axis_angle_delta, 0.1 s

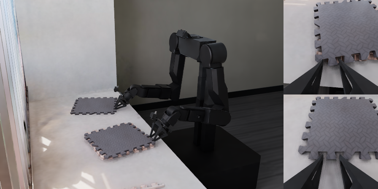R 566 -221 15, 67 -22 -71, -31 -95 0, 42. L 518 303 33, 70 5 -71, 6 -100 -1, 42. Base. Camera 1088 1623 801, -33 -88 -34, -93 36 0

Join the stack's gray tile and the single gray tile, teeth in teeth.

right position: 0.0 0.0 -0.1; rotation: 0.11 0.99 0.02 0.2; gripper: 4.2
left position: -0.1 -0.3 -0.2; rotation: 0.99 0.12 0.00 0.2; gripper: 4.2
base: 0.0 0.0 0.0
